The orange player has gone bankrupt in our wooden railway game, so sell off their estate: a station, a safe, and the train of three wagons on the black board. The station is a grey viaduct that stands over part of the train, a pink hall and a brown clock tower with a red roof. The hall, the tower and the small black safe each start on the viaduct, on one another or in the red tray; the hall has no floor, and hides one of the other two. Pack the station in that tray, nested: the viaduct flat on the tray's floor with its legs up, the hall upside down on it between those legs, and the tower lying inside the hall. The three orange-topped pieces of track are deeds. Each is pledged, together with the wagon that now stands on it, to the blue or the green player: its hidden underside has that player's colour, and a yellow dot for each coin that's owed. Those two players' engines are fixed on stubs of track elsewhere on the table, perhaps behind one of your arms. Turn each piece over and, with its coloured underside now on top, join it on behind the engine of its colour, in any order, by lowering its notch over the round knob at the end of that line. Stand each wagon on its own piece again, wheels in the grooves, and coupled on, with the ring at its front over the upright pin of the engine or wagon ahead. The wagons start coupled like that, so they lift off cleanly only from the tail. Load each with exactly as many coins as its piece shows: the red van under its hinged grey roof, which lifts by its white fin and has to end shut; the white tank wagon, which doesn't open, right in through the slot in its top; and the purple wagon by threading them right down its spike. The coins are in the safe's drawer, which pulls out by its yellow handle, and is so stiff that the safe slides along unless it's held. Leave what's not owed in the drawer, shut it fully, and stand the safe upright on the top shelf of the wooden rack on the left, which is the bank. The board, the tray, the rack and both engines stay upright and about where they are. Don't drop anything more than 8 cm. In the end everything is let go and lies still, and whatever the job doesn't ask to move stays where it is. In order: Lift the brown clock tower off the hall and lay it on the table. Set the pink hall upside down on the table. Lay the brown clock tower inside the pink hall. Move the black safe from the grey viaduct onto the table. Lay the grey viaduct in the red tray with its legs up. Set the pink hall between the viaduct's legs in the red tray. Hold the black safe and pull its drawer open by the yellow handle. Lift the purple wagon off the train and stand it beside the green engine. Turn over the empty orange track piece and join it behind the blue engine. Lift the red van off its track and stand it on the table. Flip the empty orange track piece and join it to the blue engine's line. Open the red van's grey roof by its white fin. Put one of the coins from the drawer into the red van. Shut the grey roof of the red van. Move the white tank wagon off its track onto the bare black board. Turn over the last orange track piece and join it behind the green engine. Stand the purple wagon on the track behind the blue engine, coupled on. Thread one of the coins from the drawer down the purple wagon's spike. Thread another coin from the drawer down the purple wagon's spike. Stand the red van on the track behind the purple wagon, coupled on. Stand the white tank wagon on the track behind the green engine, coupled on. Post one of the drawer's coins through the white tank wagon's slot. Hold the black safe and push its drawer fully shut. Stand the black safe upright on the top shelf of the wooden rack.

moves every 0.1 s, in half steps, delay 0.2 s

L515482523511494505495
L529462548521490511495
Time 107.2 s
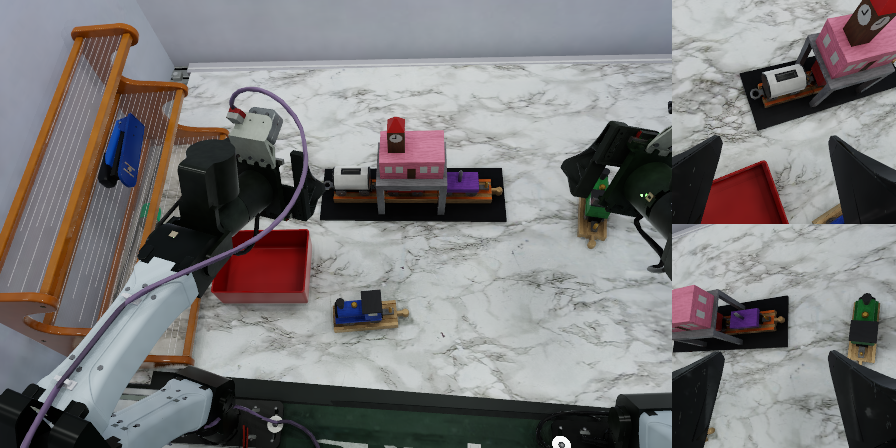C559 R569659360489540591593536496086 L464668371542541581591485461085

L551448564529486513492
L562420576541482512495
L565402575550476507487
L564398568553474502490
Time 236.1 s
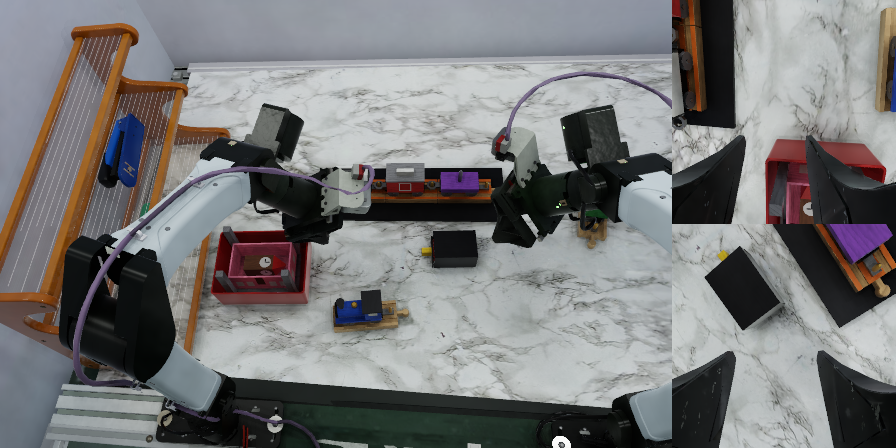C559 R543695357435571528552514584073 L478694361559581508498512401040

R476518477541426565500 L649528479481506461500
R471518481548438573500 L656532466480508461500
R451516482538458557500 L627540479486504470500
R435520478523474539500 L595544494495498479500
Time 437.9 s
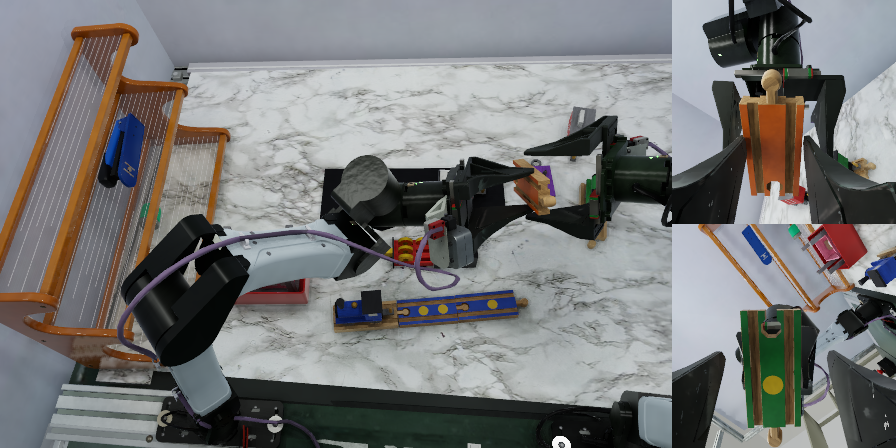C559 R544651350418539541508579440084 L544645342596477485509579439043

R504502506
R504504506
R504502506
R504504506
R504504506
R504502506
R501502503
R500500500500500500500
R500500500500500500460
R502500501500500500460
R502500501500500500460
R500500500500500500460
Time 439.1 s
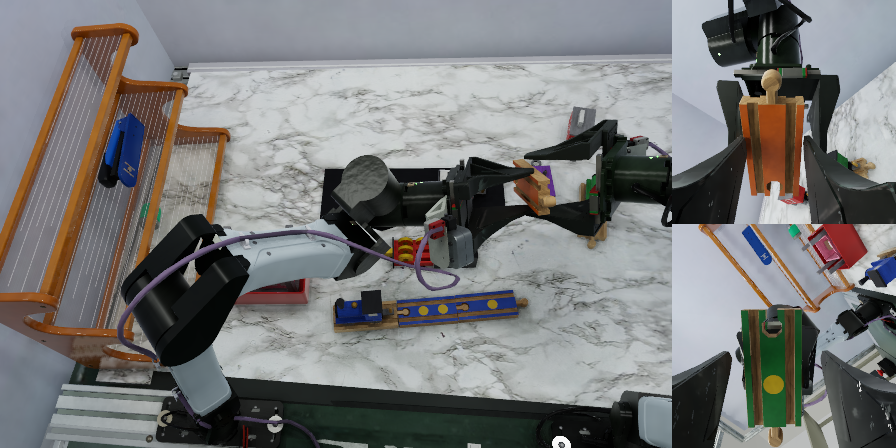C559 R544651350418539541508579440053 L544646342596478484508579439043

R500500500500500500460
R500500500500500500460
hold
hold
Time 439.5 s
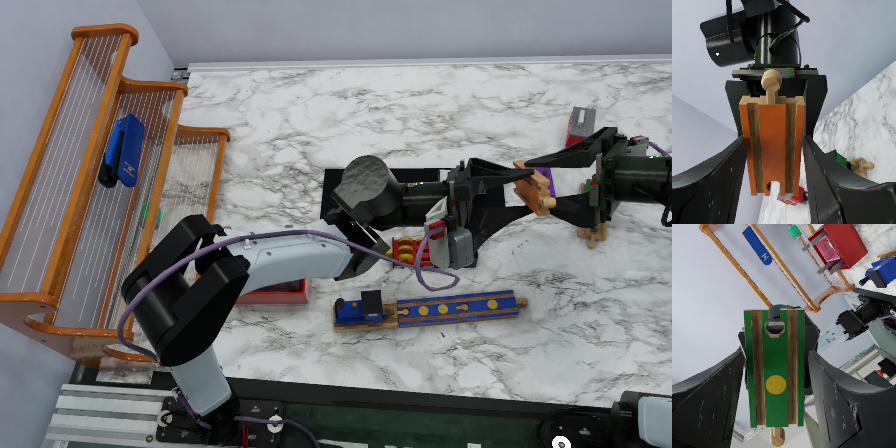C559 R544651350418539541508579440053 L544646342596478484508579439043

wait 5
R500500500500500500514
R500500500500500500506
R500500500500500500505
hold
hold
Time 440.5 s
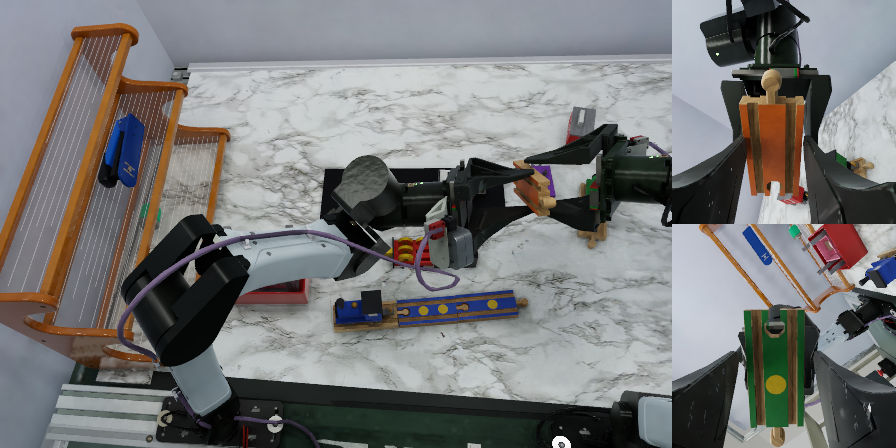C559 R544651350418539541508579440059 L544646342596478484508579439043

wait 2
R519494498499498502500
R537488494498498504500
R554484491
R563478491
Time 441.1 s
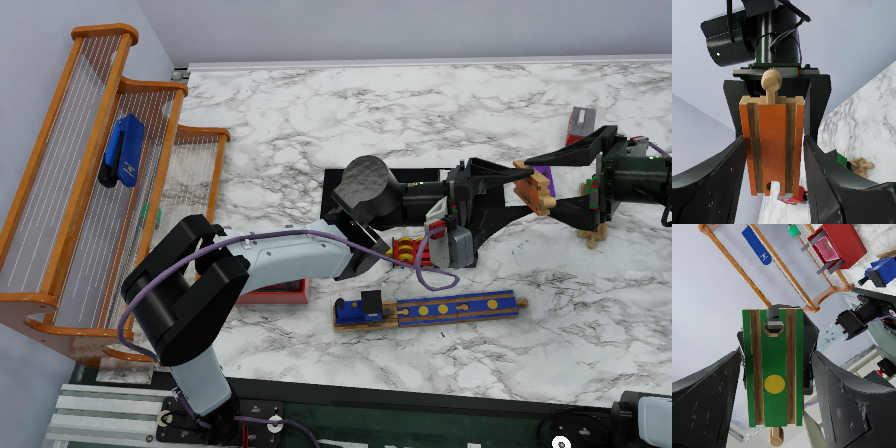C559 R545651350418540540508579439059 L544646342596478484508579439043

R560478488500496504518
R553480484502494505518
R541482485501494507514
R525488490501494503510
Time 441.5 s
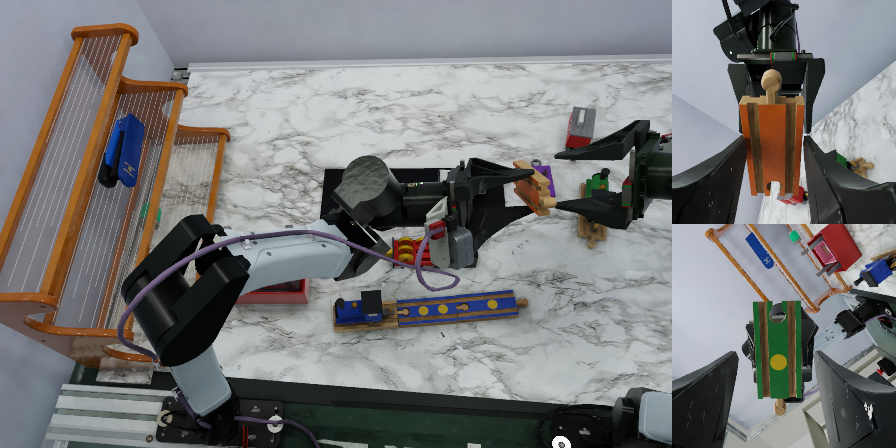C559 R555649350419541542507579439075 L544646342596478484508579439043

R513494497502496501509
R497494501502496501506
R489494504
R485496504
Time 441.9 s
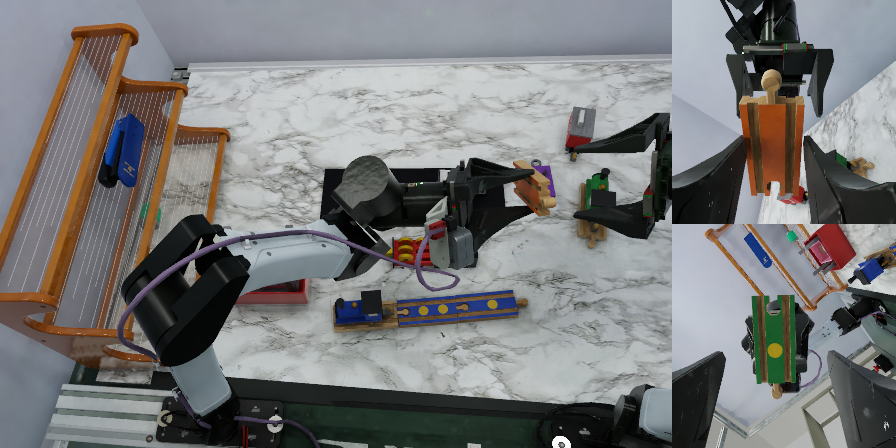C559 R559649349419541542508579439084 L544646342596478484508579439043

R480496504
R481498502
R481498502
R487500503
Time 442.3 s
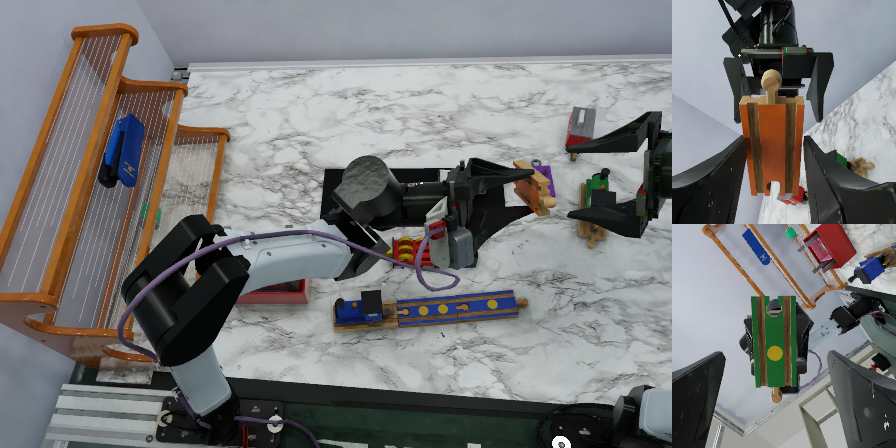C559 R556649349418540540509579439084 L544646342596478484508579439043

R494500504
R500502504
R502502505
hold
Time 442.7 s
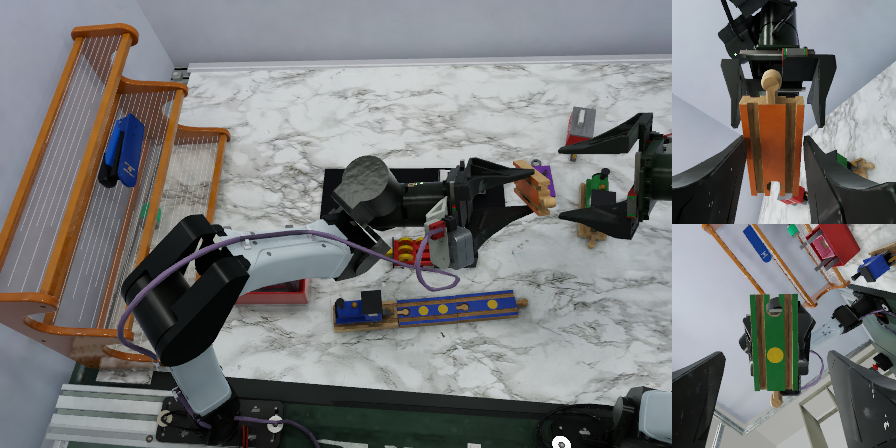C559 R554649349417539541508579440084 L544646342596478484508579439043

hold
hold
hold
R487506503
